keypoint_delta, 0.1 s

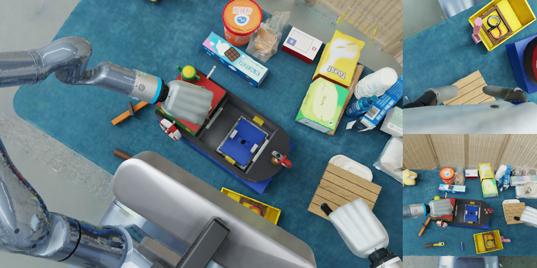R 311 844 -65, -14 99 -10, -56 0 83, 36, tips -15 100 120, -28 132 136, -31 81 85, -49 78 81, -63 79 64. L -31 848 200, -13 99 -10, 92 8 -38, 24, tips 16 99 117, 36 122 134, 29 80 71, 47 78 67, 63 84 55. Camera 1083, 0 99 17, 100 0 0

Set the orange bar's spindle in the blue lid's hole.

R500500500503500495497500505t500500500i500500500r500500500 L477498510505500497490498497t500500499i500499500
